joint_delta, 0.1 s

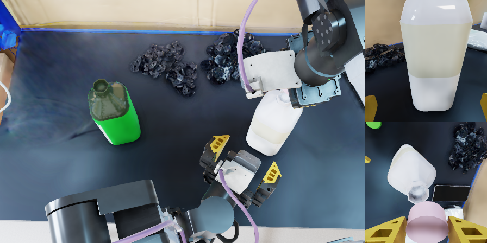R joints 15 88 101 -89 0 -86, 283 -154 267, 21 6 -97, 96 18 22, 34. L joints -72 109 22 76 -39 -7, 216 -98 97, 84 -53 -14, -53 -85 -1, 93. Camera 1 -2 815, 37 4 -93, 1 -100 -4

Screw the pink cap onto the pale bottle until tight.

R500506501501499501488
